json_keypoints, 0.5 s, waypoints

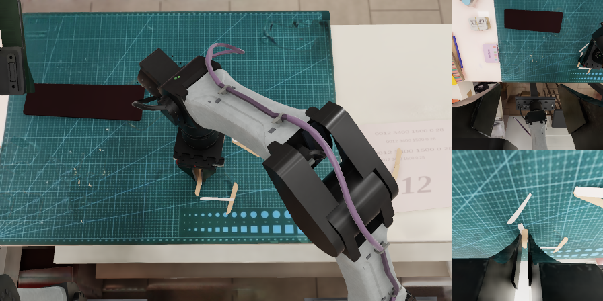R 246 41 15, -2 -1 -100, -17 -99 1, 9. L 273 275 306, 45 -1 -89, 1 -100 2, 87. Camera -6 -10 850, 33 1 -94, -1 -100 -1
{"right": {"points": [248.8, 41.8, 135.1, 248.9, 55.2, 14.9, 244.1, 27.0, 15.2]}, "left": {"points": [218.3, 276.1, 413.1, 273.5, 221.7, 307.1, 272.1, 328.7, 305.4]}}

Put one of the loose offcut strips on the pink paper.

{"right": {"points": [247.4, 26.1, 165.1, 248.1, 35.9, 45.1, 244.6, 16.2, 45.1]}, "left": {"points": [218.2, 276.1, 413.2, 273.4, 221.6, 307.1, 272.0, 328.6, 305.4]}}
